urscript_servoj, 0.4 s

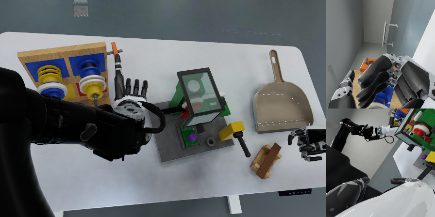R joints 51 -67 1 74 -7 50 -13, 280 -263 225, -6 100 0, 53 3 -85, 37, tips -34 95 198, -37 156 216, -44 110 161, -64 116 153, -85 122 146. L joints -91 19 36 -93 -141 -20 -36, 496 185 212, 95 32 0, 4 -10 -99, 95, tips 36 81 189, 37 203 197, 46 120 151, 68 124 144, 89 128 137. Camera 146 195 762, 39 -19 -90, -7 -98 18
servoj([0.8888, -1.1729, 0.0243, 1.2966, -0.1212, 0.8755, -0.2235]) # right
rq_move(154) # right
set_thumb([-0.034, 0.095, 0.198]) # right
set_index([-0.037, 0.156, 0.216]) # right
set_middle([-0.044, 0.110, 0.161]) # right
set_ring([-0.064, 0.116, 0.153]) # right
set_little([-0.085, 0.122, 0.146]) # right
servoj([-1.5877, 0.3236, 0.6278, -1.6313, -2.4580, -0.3490, -0.6368]) # left
rq_move(0) # left
set_thumb([0.036, 0.081, 0.189]) # left
set_index([0.037, 0.203, 0.197]) # left
set_middle([0.046, 0.120, 0.151]) # left
set_ring([0.068, 0.124, 0.144]) # left
set_little([0.089, 0.128, 0.137]) # left

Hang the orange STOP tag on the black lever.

rq_move(158) # right
servoj([-1.5559, 0.3320, 0.5904, -1.5310, -2.4351, -0.2602, -0.5944]) # left
